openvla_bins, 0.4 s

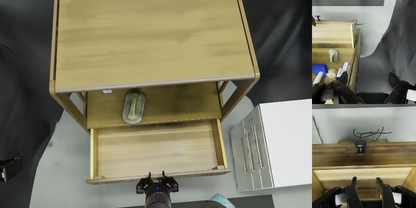R 2 256 942, -3 -22 97, -100 5 -1, 44. L -350 123 590, -3 -12 99, -100 7 -2, 87. Camera 1170, 0 -34 -94

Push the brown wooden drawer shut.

137 163 177 131 126 123 129 128 128 128 128 128 128 254
